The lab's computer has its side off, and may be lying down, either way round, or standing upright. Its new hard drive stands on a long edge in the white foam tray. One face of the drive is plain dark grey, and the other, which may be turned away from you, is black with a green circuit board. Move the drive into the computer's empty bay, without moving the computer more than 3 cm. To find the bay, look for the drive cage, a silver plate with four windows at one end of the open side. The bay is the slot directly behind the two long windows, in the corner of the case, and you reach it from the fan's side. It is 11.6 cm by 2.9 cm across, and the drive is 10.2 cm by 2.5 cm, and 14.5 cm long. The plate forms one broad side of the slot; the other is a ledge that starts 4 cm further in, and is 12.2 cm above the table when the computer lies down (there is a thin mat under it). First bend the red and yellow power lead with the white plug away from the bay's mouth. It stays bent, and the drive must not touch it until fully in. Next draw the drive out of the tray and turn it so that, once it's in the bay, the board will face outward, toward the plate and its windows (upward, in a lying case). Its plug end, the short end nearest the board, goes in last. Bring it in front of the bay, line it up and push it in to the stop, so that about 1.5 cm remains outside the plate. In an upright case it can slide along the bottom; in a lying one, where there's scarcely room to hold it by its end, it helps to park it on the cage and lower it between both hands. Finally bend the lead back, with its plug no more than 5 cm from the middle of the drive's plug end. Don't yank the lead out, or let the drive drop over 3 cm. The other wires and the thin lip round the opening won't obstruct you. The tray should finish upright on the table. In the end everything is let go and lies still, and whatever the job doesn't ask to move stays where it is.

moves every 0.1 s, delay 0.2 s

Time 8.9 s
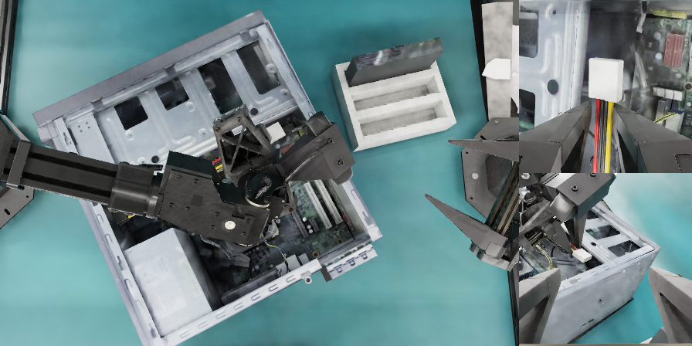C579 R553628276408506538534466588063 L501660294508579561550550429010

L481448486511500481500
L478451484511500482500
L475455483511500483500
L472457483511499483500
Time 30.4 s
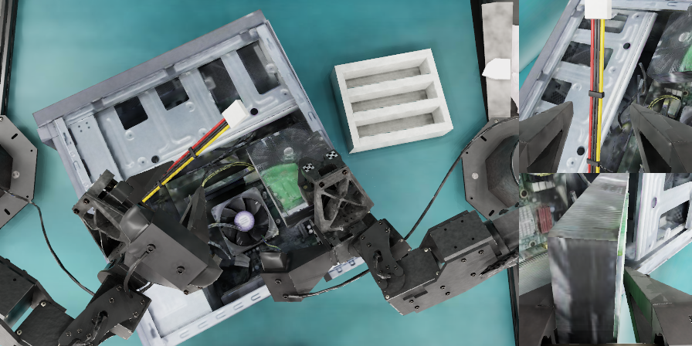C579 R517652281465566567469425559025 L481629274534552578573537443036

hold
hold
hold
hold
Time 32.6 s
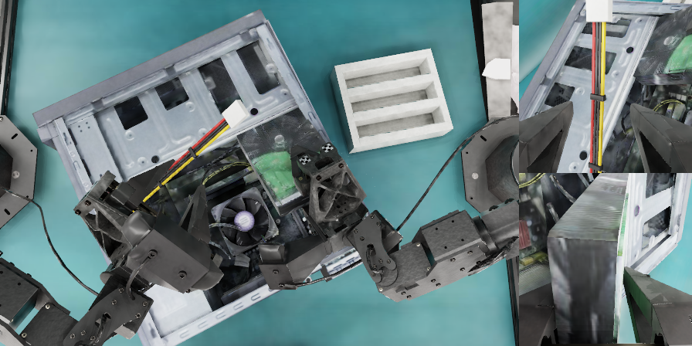C579 R514653285460558571475418552025 L481629274534549580573539444036

hold
hold
hold
R503503499500500498490
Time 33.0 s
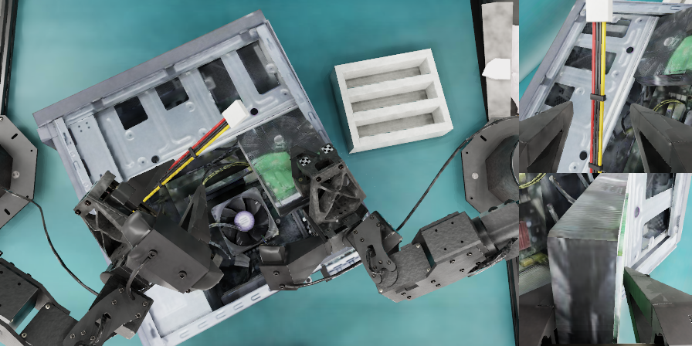C579 R514653285459557571475418552025 L481629274534549580573539444036

R506503498500501496490
R507504497499501495490
R507505496499501496490
R505505495498500497490
R504505496
R503505497
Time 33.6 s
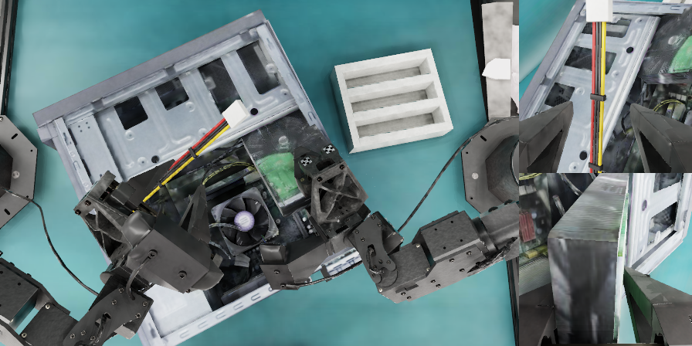C579 R516654285462560571472420553025 L481629274534549580573539444036

R501507500500500500490
R501508502501500500490
R501510505503500499490
R501511505503500498490
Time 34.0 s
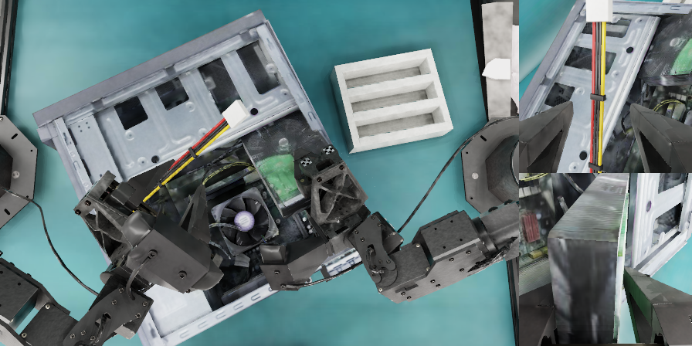C579 R515655285462560570473420554025 L481629274534549580573539444036

R500512507503500499490
R500514507504500499490
R500515508505500499490
R500514508505500499490
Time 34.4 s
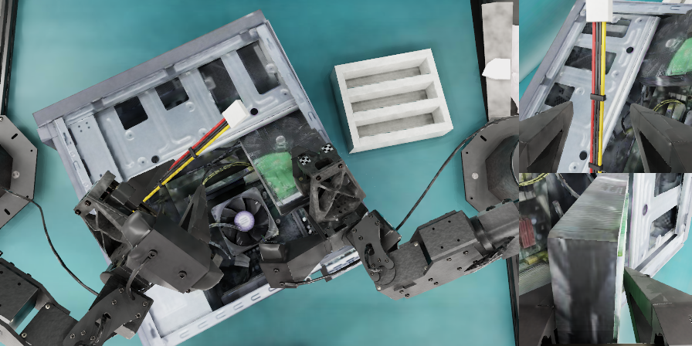C579 R514655286460558571474419552025 L481629274534549580573539444036

R501513507504500498490
R500513507504500498490
R500513507505501499490
R500514508506501499490
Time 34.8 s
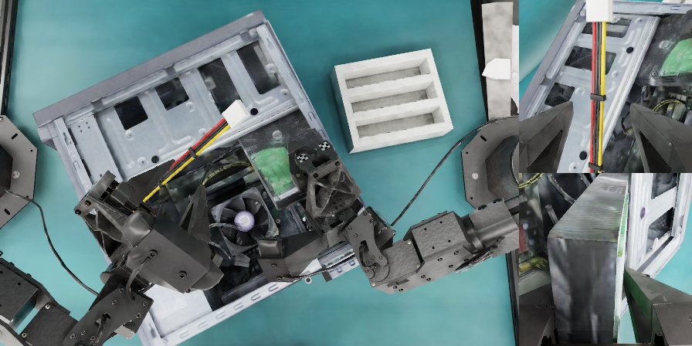C579 R513657288459555573476416549025 L481629274534549580573539444036

R500514508506501499490
R502512507505501498490
R502511508508501500490
R501512508510500502490
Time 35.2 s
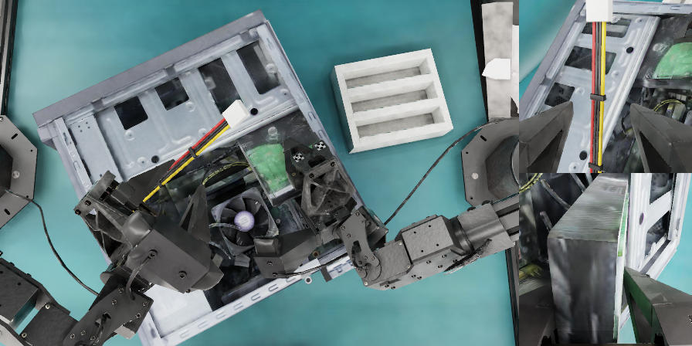C579 R512658290458551575478414546025 L481629274534549580573539444036

R501512507511500502490
R501511504514500503490
R502510503518501505490
R503509502521501507490
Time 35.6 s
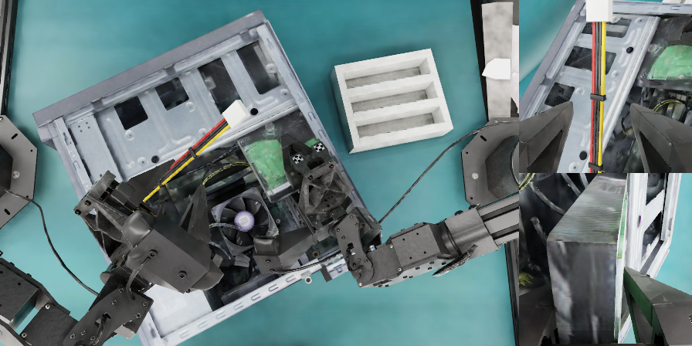C579 R511660292456542580482409538025 L481629274534549580573539444036

R503508502522500508490
R503505502515500504490
R504502502509500501490
R504502501505500500490
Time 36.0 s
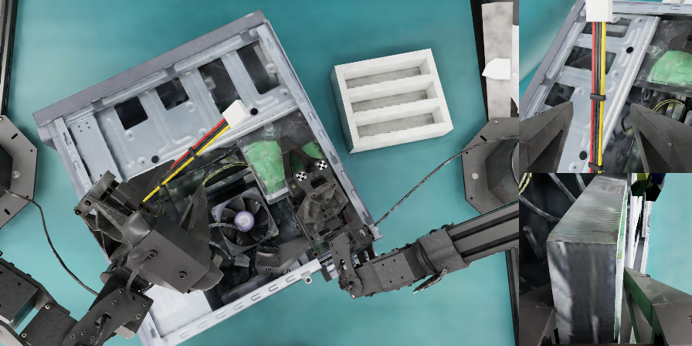C579 R510663292454521587491402519025 L481629274534549580573539444036

R504502501504500499490
R504501501503500499490
R504501502503500499490
R504501501503501499490
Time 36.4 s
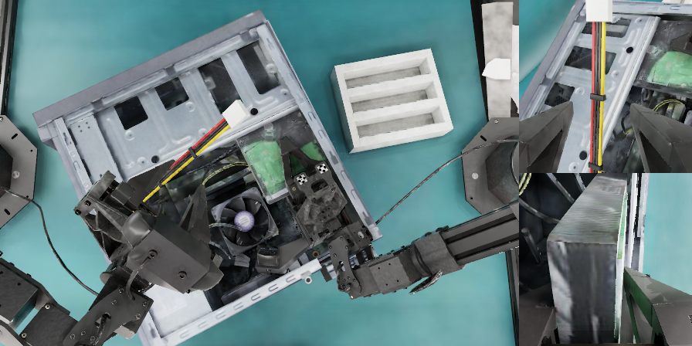C579 R510663292454518587492402516025 L481629274534549580573539444036

R504501502
R503501502
R502500501
hold
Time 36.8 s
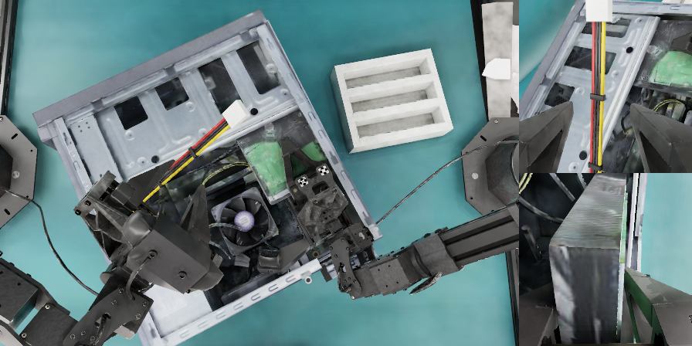C579 R511663292454516587492401513025 L481629274535549580573539444036

hold
hold
hold
hold
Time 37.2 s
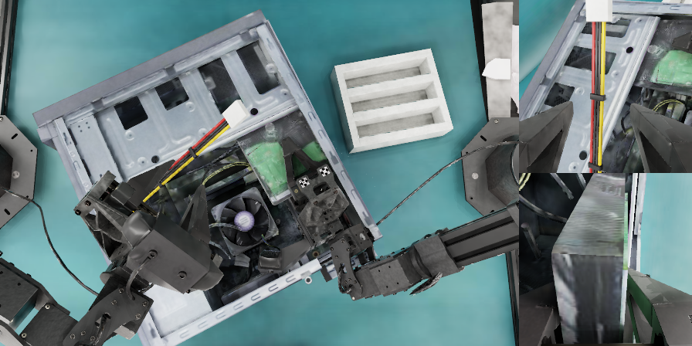C579 R511663292454515588492401513025 L481629274535549580573539444036

R500503502499500501490
R500505502499501502490
R499504502
R498504501500501501490
R497501500
R497500500500500502490
R496500499
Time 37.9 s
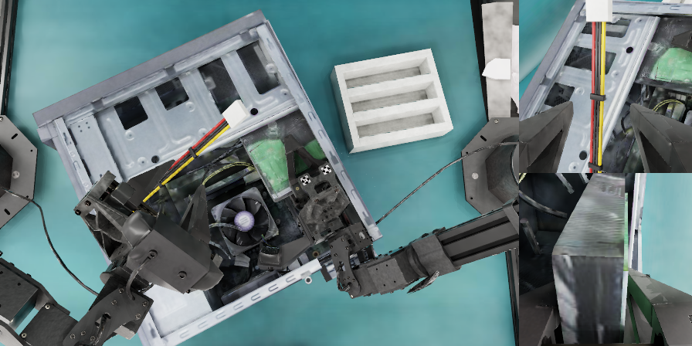C579 R512663293456514589493401512025 L481629274535549580573539444036

R496500499
R495501498
R495501498
R495501498
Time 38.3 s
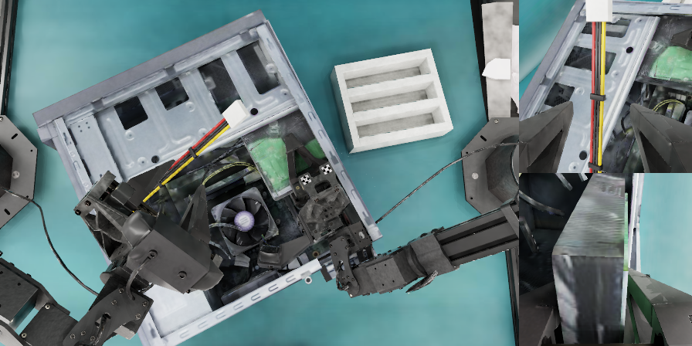C579 R512663294457513589493401511025 L481629274535549580573539444036

R496501498
R497501498
R498500498
hold
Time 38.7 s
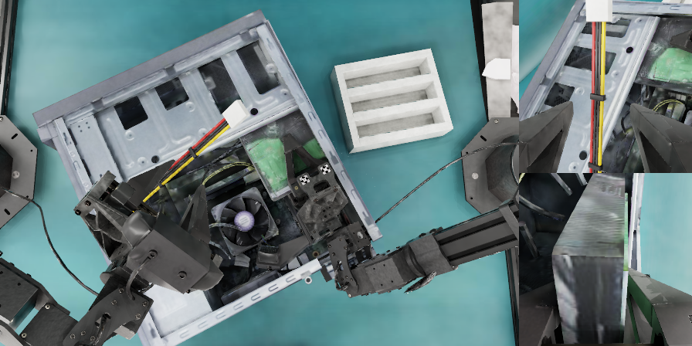C579 R511663294456513589494401511025 L481629274535549580573539444036

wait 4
R501500500
R500499502
R499499502
R499499503
R499499505
R498499506
R497498507
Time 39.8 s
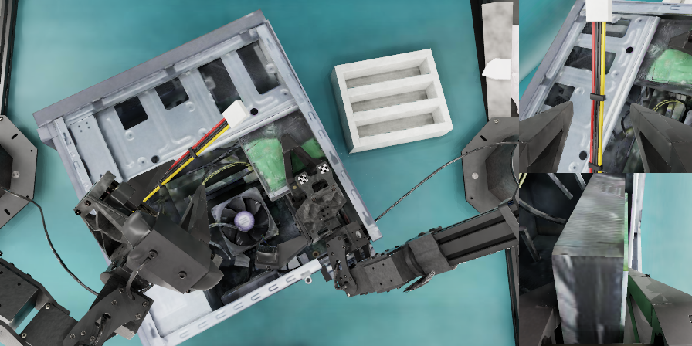C579 R511663294456513589494401512025 L481629274535549580573539444036

R497499507
R497499507
R498498505
R499498502
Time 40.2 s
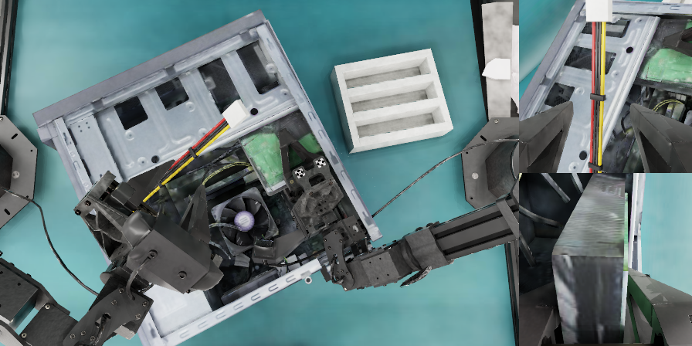C579 R510663296456513589495401512025 L481629274535549580573539444036

hold
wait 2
R500499500501499500514
hold
hold
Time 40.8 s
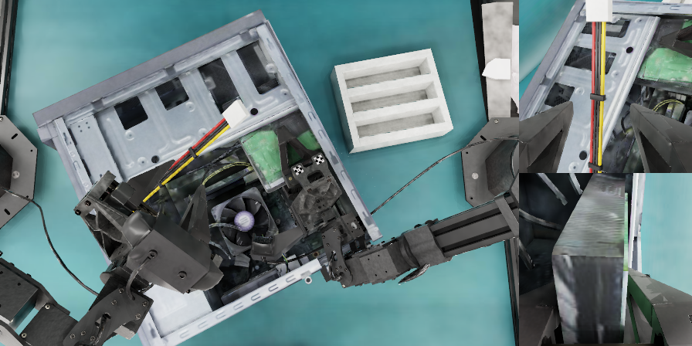C579 R509663297456513589495401512025 L481629274535549580573539444036

R502500501500501500492
R502501501500501500490
R502501501500500500493
R502500501
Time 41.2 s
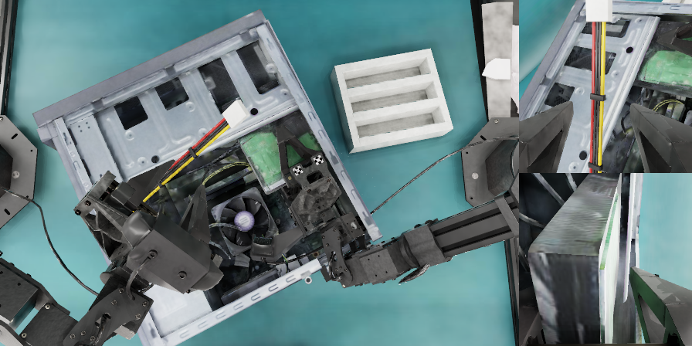C579 R509663296455513588495401511033 L481629274535549580573539444036

hold
hold
R500499502498501499505
R499499503496501498505
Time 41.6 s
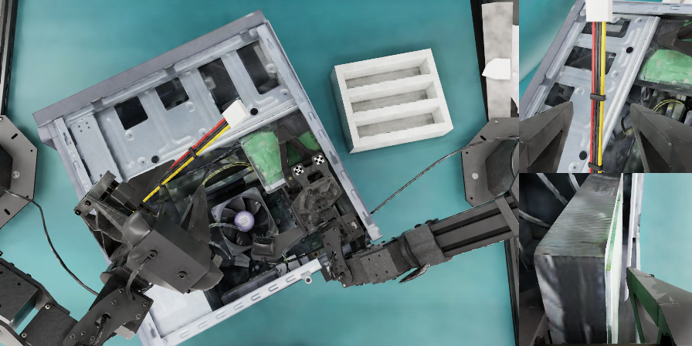C579 R509663297455513589495401511030 L481629274535549580573539444036

R499497503494501497511
R498496502493500497508
R497496502493500497512
R497497501492500497509
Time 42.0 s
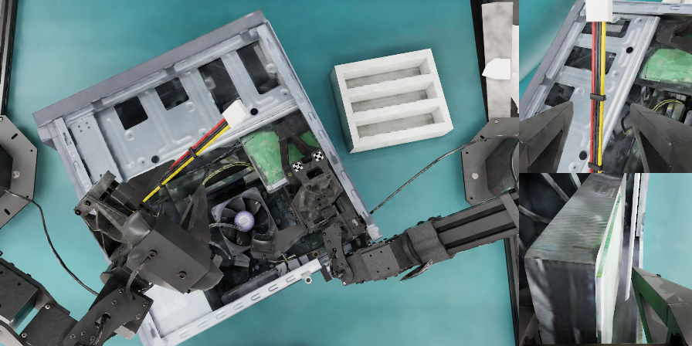C579 R510663297456517588492401515040 L481629274535549580573539444036

R497498502492500497513
R497498502491501497509
R496498503492501497510
R495498503492501498506
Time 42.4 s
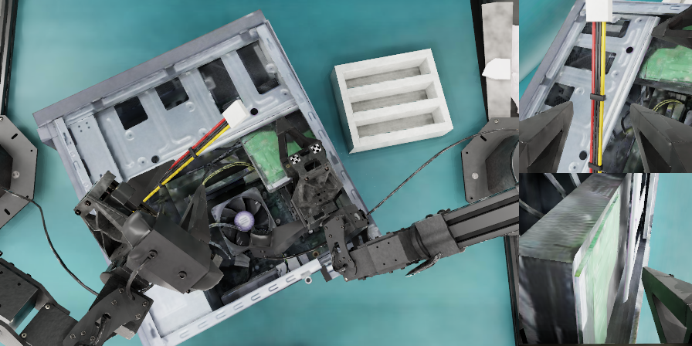C579 R510663298457525587487403522055 L481629274535549580573539444036

R494499506494500499500
R494499507496500500500
R493498510
R492498511
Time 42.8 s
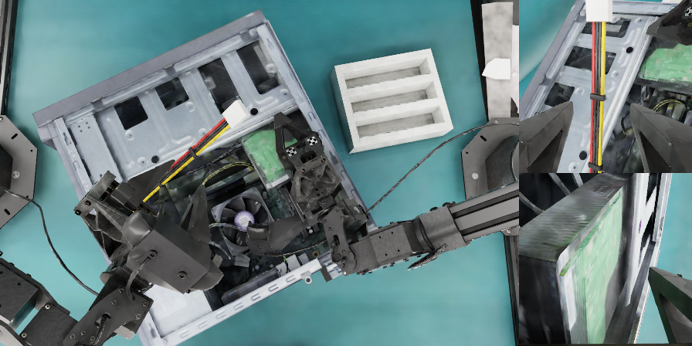C579 R509663299458532585484405528063 L481629274535549580573539444036

R491498512
R491499512
R490499511
R491499511
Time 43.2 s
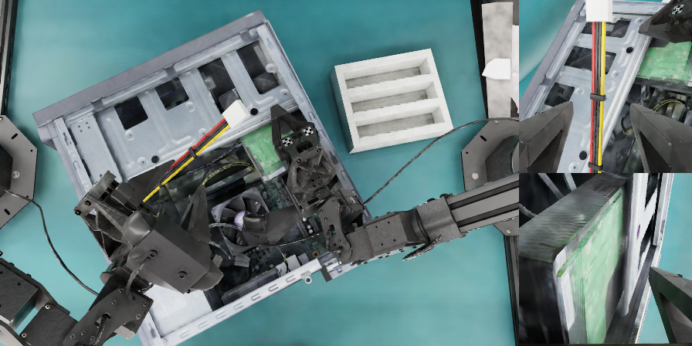C579 R508663302458533585484406529063 L481629274535549580573539444036

R490500511
R490500512
R491502512
R491503511
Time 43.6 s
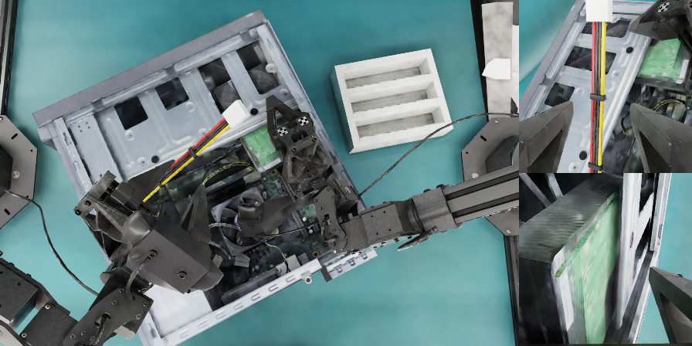C579 R506663305458533584485406529064 L481629274535549580573539444036

R491504512
R490505512
R491505513
R491505513
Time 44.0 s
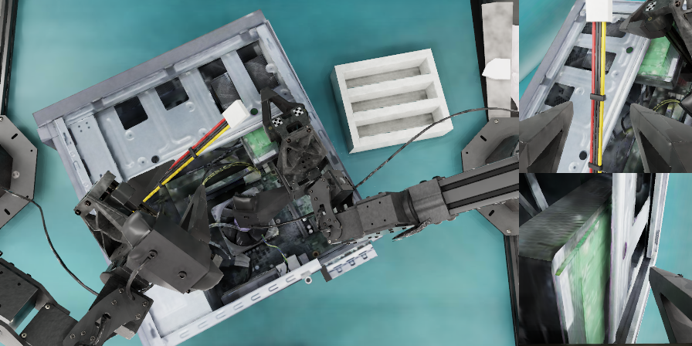C579 R504663308457533584485405529064 L481629274535549580573539444036

R492505513
R492506512
R492505512
R493505512
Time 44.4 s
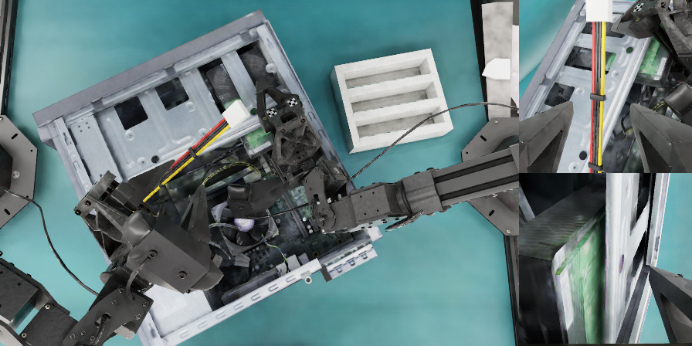C579 R503663311457532584485405529064 L481629274535549580573539444036

R493505512
R493504513
R494504513
R494504513
